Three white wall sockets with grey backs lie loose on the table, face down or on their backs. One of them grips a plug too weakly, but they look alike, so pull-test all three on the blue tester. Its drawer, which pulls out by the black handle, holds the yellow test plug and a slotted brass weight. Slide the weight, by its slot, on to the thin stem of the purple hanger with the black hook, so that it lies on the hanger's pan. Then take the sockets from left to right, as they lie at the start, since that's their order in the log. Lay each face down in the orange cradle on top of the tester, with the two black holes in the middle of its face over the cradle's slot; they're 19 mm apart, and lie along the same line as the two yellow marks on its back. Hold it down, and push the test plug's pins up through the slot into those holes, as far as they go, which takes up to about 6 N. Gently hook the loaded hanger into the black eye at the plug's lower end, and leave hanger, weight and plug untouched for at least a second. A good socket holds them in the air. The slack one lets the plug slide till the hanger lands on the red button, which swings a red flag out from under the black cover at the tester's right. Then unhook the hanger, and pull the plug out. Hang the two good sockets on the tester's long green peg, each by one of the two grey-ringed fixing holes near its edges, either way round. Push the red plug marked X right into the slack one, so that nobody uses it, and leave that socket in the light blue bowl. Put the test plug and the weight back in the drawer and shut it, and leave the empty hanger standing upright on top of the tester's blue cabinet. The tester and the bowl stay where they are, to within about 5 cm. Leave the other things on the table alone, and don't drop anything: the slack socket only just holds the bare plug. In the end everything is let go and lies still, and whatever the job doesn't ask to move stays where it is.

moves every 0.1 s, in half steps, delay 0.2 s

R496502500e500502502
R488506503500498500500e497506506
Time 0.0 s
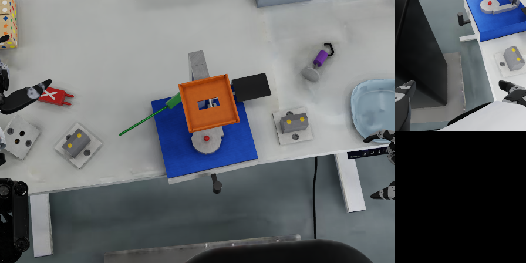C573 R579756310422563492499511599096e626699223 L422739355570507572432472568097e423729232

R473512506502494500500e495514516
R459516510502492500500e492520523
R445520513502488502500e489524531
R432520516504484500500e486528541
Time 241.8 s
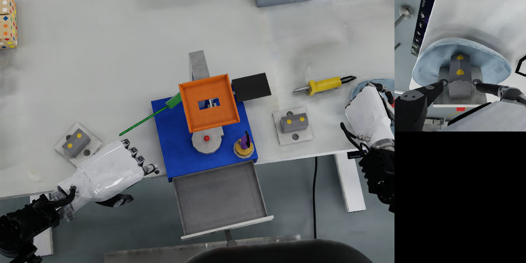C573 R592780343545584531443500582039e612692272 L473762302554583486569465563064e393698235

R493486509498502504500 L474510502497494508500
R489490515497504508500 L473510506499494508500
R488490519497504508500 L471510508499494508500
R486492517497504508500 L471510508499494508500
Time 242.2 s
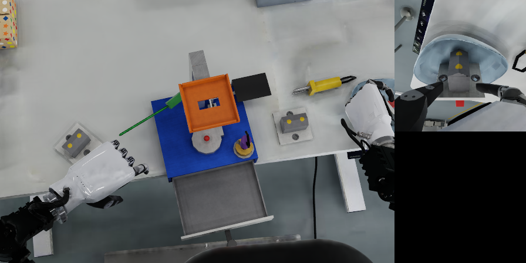C573 R591778344543585529444500583039e612690273 L468764302551585487568469566064e392696234

R484490519497504508500 L471510510499492508500
R484492519497504508500 L471510510497492508500
R486490519497504508500 L469510507497494508500e495486506
R487492515497504506500 L473508508499494508500e495486506
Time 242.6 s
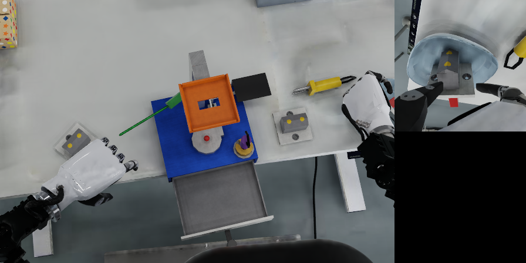C573 R589777347540588526447499585039e611690274 L463766304547587489567473569064e392694233

R487494515499504506500 L477508512499494508500
R485498515497504508500 L479510514499496506500
R485498515497504510500 L476510518499496506500
R482496517499504508500 L478508518499494506500
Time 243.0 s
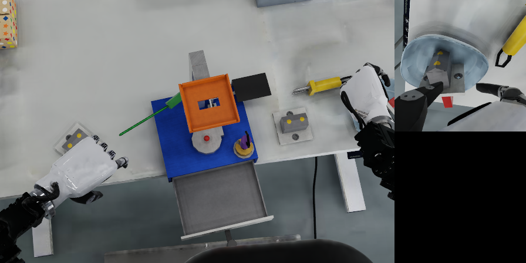C573 R586776350536591522450498587039e610690275 L457768306542590490565478572064e391693234

R483496515499504508500 L478508518499494506500
R483498515497504510500e496512498 L478508518499494506500
R485498515497504510500e496512498 L478510520499496506500
R492506505495504506500 L480508518499496506500
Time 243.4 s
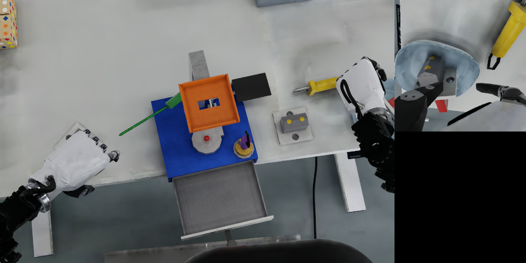C573 R583775354530593520454496588039e608691276 L453770309539592490563481575064e391693235

R489508507495504506496 L482508519499496506500
R487510511497504508500 L482510521499498508500
R487510515497506508500 L482512523497498508500
R487512513495506508500 L484512521497498506500
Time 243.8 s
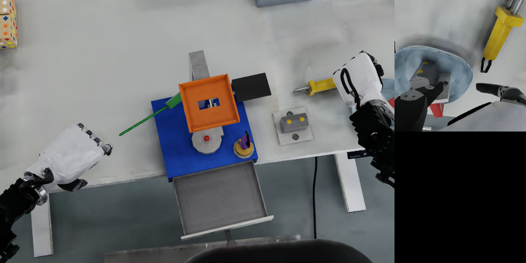C573 R581776355526595517457496590039e607693277 L449772313535593491562484576064e392694237

R487512511495506506500 L484510521499498506500
R487512513497506506500 L482512521499498508500e504496520
R487512513497506508500 L482512521497498508500e504496522
R487512511495504508500 L484510521499498506500
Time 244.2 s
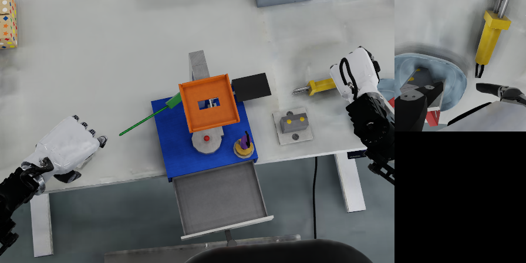C573 R580778357523596513461497592039e604695278 L446774317531595490562488577064e393695239

R489512509495504506500 L488510517499500506500
R489508511497504506500 L489512515497502506500
R491508511498504504500 L489510515497502506500
R491506509498504504500 L489508513499500506500
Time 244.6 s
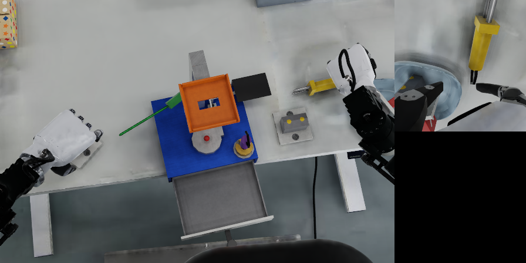C573 R578780360519598510465497594039e601697279 L443776321527596489562491578064e394695243

R491506509 L491508511499500506500
R493504509498502504500 L493508509
R491502509 L493506509500500504500
R491502509500502504500 L493506507e503492516
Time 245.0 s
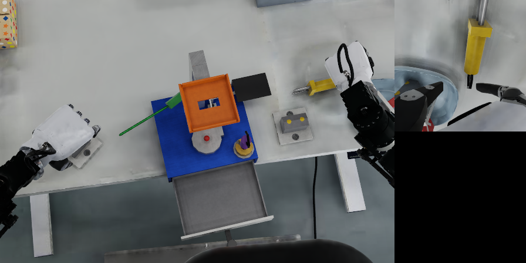C573 R577782361517598507468499595039e598698280 L441777323523597488562494578065e395696245

R493502507 L493506507500502504500e502490518
R495502506498502502500 L493504509
R494502505498502502500 L495504508500500504500
R493502507500502504500 L497504506
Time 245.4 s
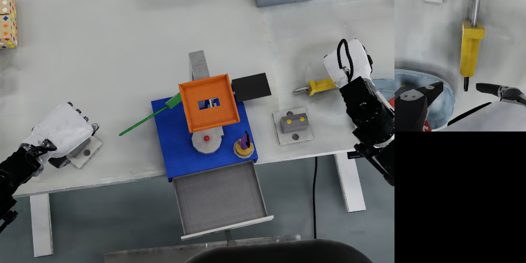C573 R576783363515599506469499595039e596699281 L440779325521597488563496578065e396695248

R494502505 L495504508
R495502506500502502500 L493506507500500504500
R494504503 L495506506
R494504505498502502500 L495506506498502504500
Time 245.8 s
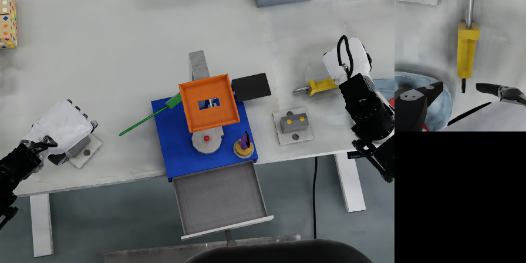C573 R576783364514599505471499596039e594700281 L439780326519597488563497578065e397695249

R494504505 L494506505
R494502505498502504500 L493504507
R494502505 L495504506500500502500e503492512
R498500504 L498502504e501490510
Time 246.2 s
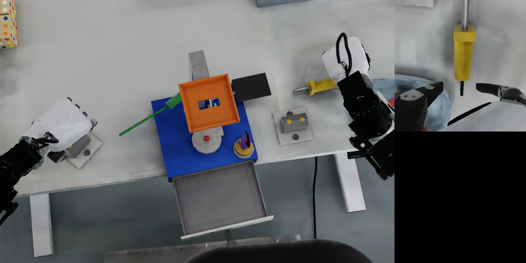C573 R575784364512599503472500596039e592701282 L438781328517598486563500577065e398695251

R496498504
R498498502
R498498502
hold
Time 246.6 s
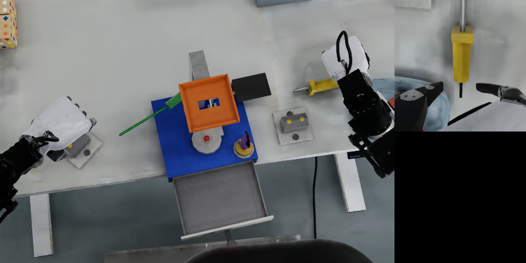C573 R575784365512599503473500596039e591701282 L437781328517598486563500577065e398695252

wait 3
R496510500 L498512502
R494522499500502500500 L496522504
R492526495 L496524500
R491530493500502500500 L496526500
R493532493 L494530501
R493530491 L496526500
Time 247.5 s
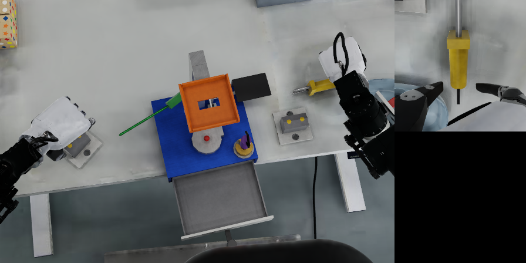C573 R574787365512599504474500597039e588703282 L436784329517598487563500578065e399696253

R495518494 L498514498
R498508496 L502504498
R502504496498502500469 L502502498500500502467
R502504496498502500469 L502502496500500502467
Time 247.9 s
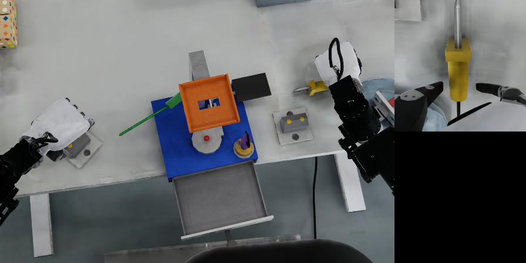C573 R573791365511599504474499597039e585706282 L435788330517598487563500578065e401699254

R502504498500500500491 L502502496500502500486
R500504498500500498491 L500502498500502500488
R500504498500500498491 L498502498500500500488
L500502498500500500488
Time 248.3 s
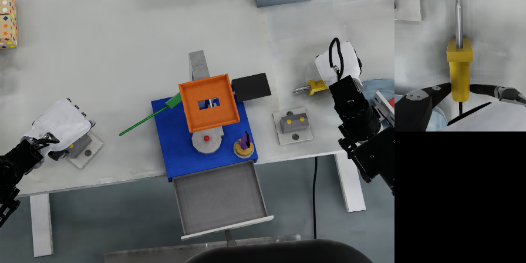C573 R573791365512599504475499597021e584706282 L436788330516598487563500577051e401699253

hold
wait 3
R498492496498500502490 L502490500
R494482495498500504490 L504478502498502502490
R494474499499502506490 L505468508
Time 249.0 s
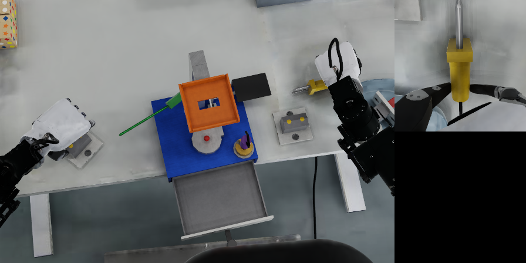C573 R572791364512599503475500597021e585706282 L436788329516598486563500577051e401698253

R497470506501502506490 L509464513502504500490
R498470504501500506490 L509466511502504500490
R498470504 L507466511500504500490e495472510
R502480504 L505476508e497478510
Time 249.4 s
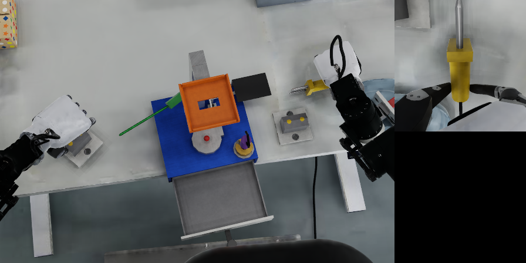C573 R571787363508600502475500597021e589703282 L437783330515598485565502576051e400696254

R498484504499502506490 L507476509502504500490
R492484501499502510490 L513472507502506500490
R490482503499500510490 L515468509502506500490
R490482501499500508490 L513468511502506500490
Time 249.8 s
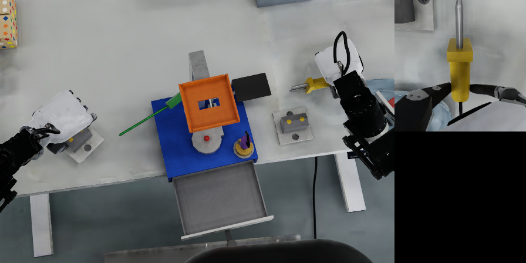C573 R569784363503600501475500597021e592701282 L438778331514598485567502574051e399692255

R490482501499502508490 L513466511500506500490
R490482501501502510490 L513466511500506502490
R490482501501500510490 L515466511
R492484501499500508490 L513470509502504500490
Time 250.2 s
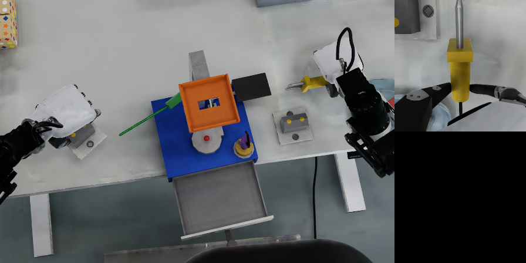C573 R567782362497600500476500597021e594700281 L440774332512598484570503572051e398689256

R492486499499502508490 L513468507
R490484499499502508490 L513468507502504498490
R492484499499500510490 L513466507502506498490
R492484499499500510490 L514466505
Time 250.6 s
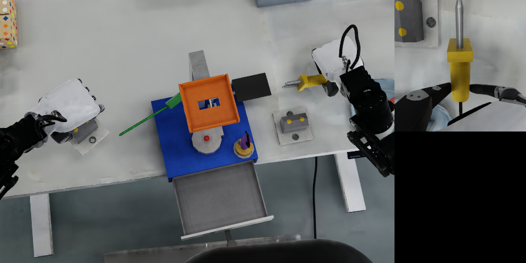C573 R564779362490599499476499597021e596699281 L443768333511598484572504570051e398687257

R492484499499502508490 L516466505502504498490
R490484497499500510490 L515466507
R492484499499500510490 L514466505502504498490
R494486499501502508490 L514468505
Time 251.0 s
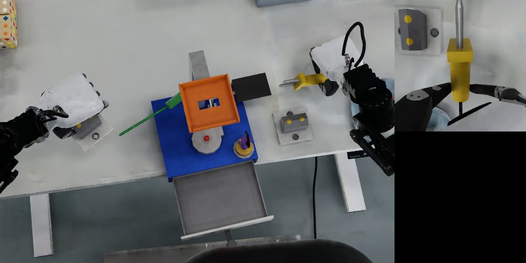C573 R562776361483598497476499597021e598698280 L445762333511598484574503568051e398684257

R492488497499502508490 L514468503502504498490
R492488495499500508490 L514468503
R492488497499500510490 L516466503502504498490
R492488497499502510490 L516466503
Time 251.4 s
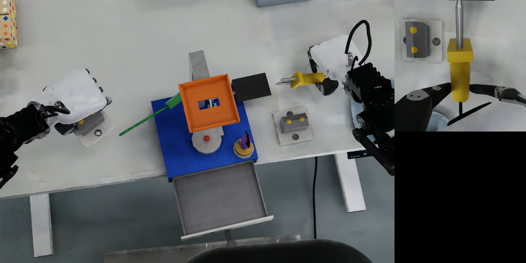C573 R560774360478597497477498597021e600697280 L447758333511598484575503566051e397682257

R492488495499502510490 L516466503502504498490
R492486495499500510490 L516466501
R494486495499500508490 L516466501502504496490
R494488497499502508490 L514470503
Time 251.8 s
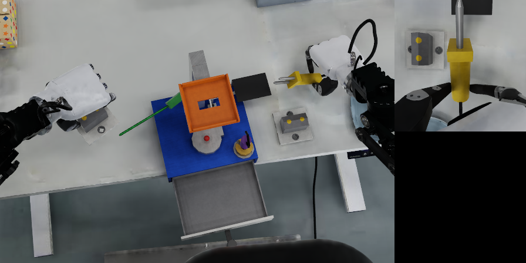C573 R558772359471595495477498597021e602697279 L450752333511598484577502564051e397680257

R492490497499502508490 L514470503
R492490495499500508490 L516468501502504498490
R493488493499500510490 L518466502
R495488494499500510490 L518468500502504498490
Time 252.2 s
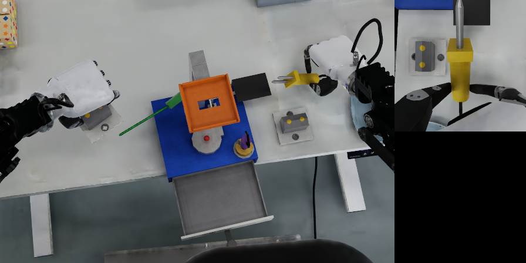C573 R556769358464593494477497597021e603696278 L453747333511598485578501562051e397678257

R494490495499500510490 L518468500
R492490495499500510490 L516468501502504498490
R492490495499500510490 L518468502
R494490495499500508490 L516470499502504496490
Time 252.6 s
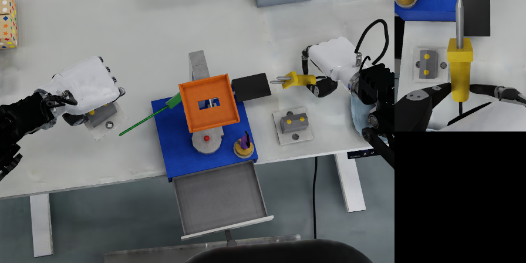C573 R554767356458590493477497597021e605696277 L456742333511598485580500560051e396676257

R494490495497502508490 L516470499
R493490493497502510490 L518470500502504498490
R493492491499500510490 L520468500
R495494492499500508490 L520468500502504496490
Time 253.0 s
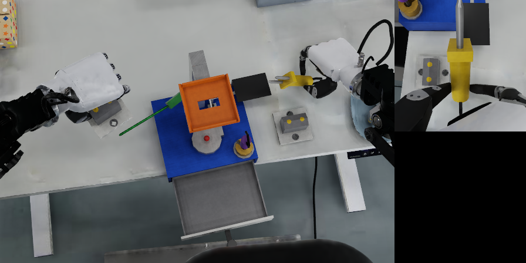C573 R552765355452587491478497597021e606696276 L458737332512598485581499559051e397675257

R495492494499500508490 L522468500502504496490
R493490493499500510490 L520470498502504498490
R493492493497500510490 L520470498502506498490
R495494494497500508490 L520472498502504496490
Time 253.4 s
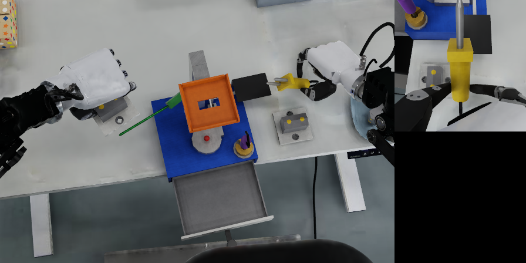C573 R550764353446584490477497597021e607696275 L462732332513598486582498557051e397673258

R495494494499500508490 L520472498502504496490
R495494492499500510490 L522472498
R493494491497500510490 L524472498502506498490
R493494493497502508490 L526472498502506498490
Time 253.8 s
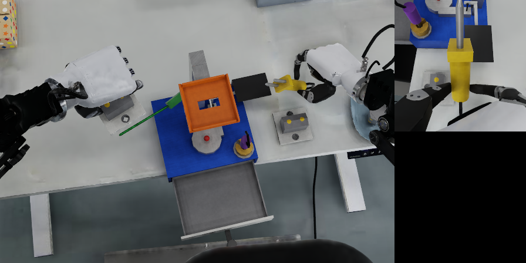C573 R548762351441580488477497597021e608697274 L465727331514598486583496555051e397672258

R493494493497500508490 L524472498502506498490
R493494491499500510490 L524470498
R495494494499502510490 L524470498502504498490
R495496494497500508490 L522474498502506498490
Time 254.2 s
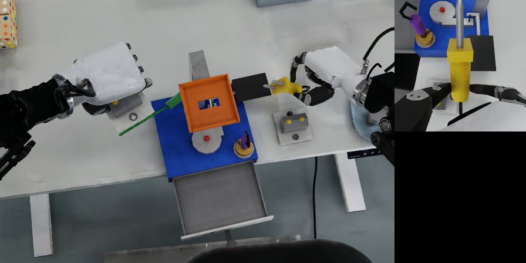C573 R547761350437576487477497597021e609697273 L469724330514598486585495553051e398671260

R493494493497500508490 L524478498500506498490
R493494493497500508490 L526478498500506498490
R491496491499500510490 L528478498502506498490
R491496493499500510490 L528478498502506498490
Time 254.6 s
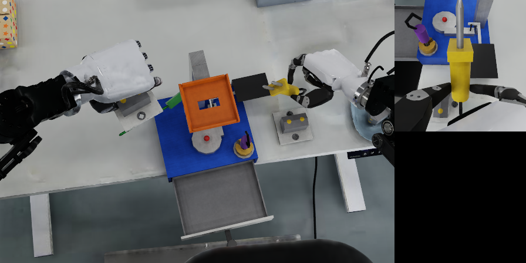C573 R545760348432572486477498597020e609698272 L473720330514598486587495550051e400670262

R491496493497500510490 L528478496500506498490
R491494493497502510490 L530478497500508498490
R491496491497502508490 L528478498502508498490
R491496493497500508490 L526480498
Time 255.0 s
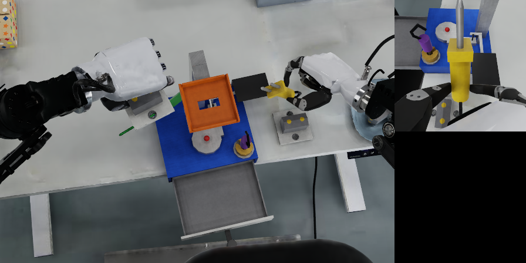C573 R543759347427567484477497597020e610699271 L478717329514598486588494546051e402669264

R492496495499500508490 L526484500500506500490
R490496495499500508490 L530490501500508500490
R489496493497500510490 L532492501500508500490
R487494493497500510490 L532492499500508502490
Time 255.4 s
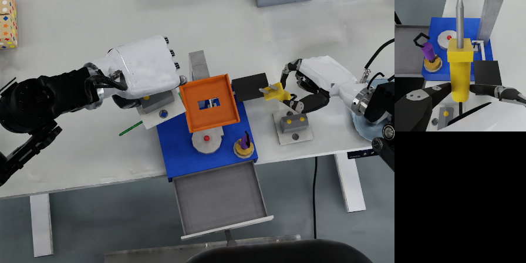C573 R540758345423561483477498597020e610700270 L484714329513598485591494542051e405668267

R491496493497500510490 L532492501500510502490
R489496491497500510490 L532492501500510500490
R489496493497502510490 L532492501500508500490
R489496493497500508490 L528492500500506500490
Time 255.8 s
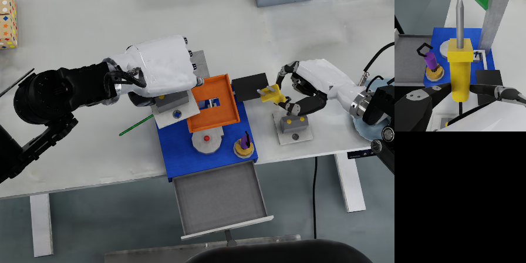C573 R538757343419556482477498597020e610701269 L489714329511598484593496537051e408668271

R489496493499500508490 L528498500500508502490
R488496495497500510490 L528502502498508502490
R489496493497500510490 L532504503498510502490
R489496493497500510490 L530502505500510502490
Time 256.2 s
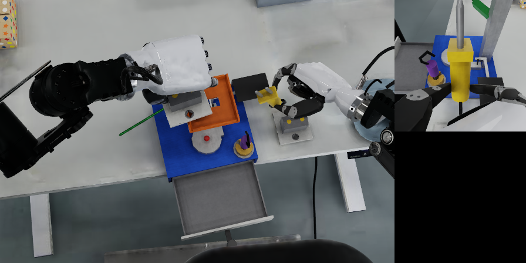C573 R536756341415550481477498597020e609703269 L495714329509598482595497532051e413668275

R489496493497500510490 L532502503500510502490
R488496495497502510490 L532502503498508502490
R488496495497502508490 L532504501498508502490
R489496493499500508490 L528502502500508500490
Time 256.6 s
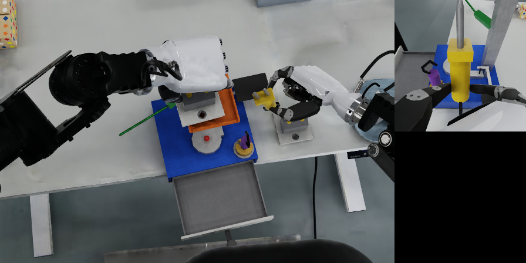C573 R534755340413544480477499597020e609704268 L500715330506598480596499527051e418667278

R485492493499500512490 L516500501e514480505
R483494492497500514490 L506496501e506478501
R483496490497500512490 L500494504
R485496493497500512490 L502494502
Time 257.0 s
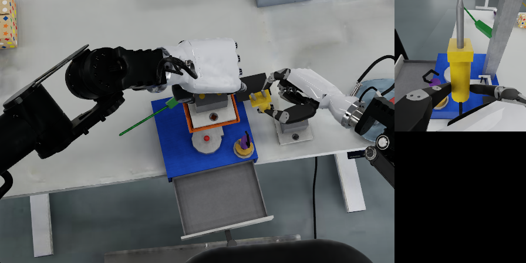C573 R531754339410537479477499597020e608706267 L504717329505598479597500523051e422666280

R487494493497500510490 L502494500
R488496495497502508490 L502494500
R490496495497502508490 L502496500
R490498495497500508490 Le502484498
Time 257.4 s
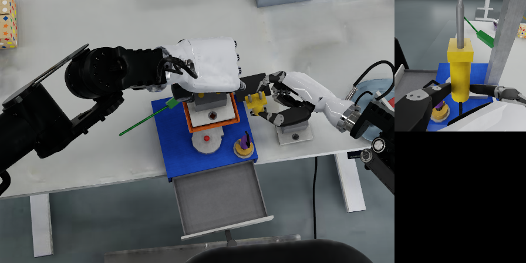C573 R528753337407530478477499597020e607708267 L504716330505598479597500523051e422665280

R490496495497500506490 Le504482498
R490498497497500506490 L496500504
R490496497499500506490 L500500500
R492498497499500506490
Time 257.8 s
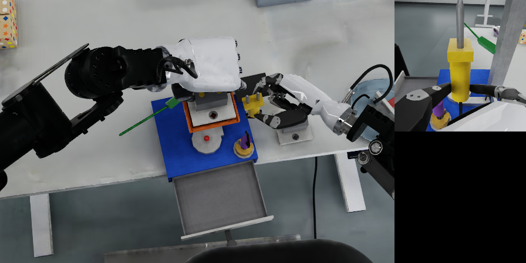C573 R526752336406525477477500597020e607709266 L504716330505598480597500523051e422663279

R492498497497502506490
R492498497497502506490
R492496497499500506490
R492496497499500506490 Le504484498
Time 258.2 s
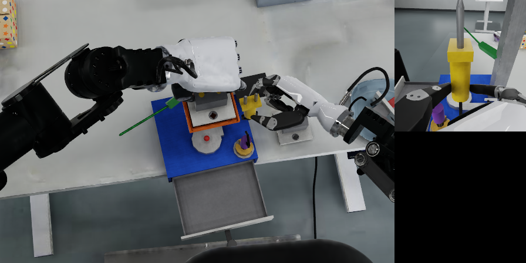C573 R524752335405520477477500597020e606710266 L504716330505598480597500523051e422662279

R494498499497502506490 Le504484498
R492498497497502506490
R492498497499500506490
R494496497
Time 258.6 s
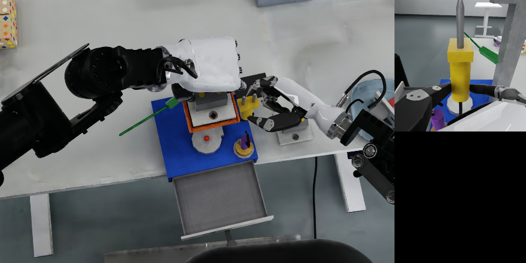C573 R523751334404516477477500597020e605711265 L504716330505598480597500523051e422661279

hold
hold
hold
hold
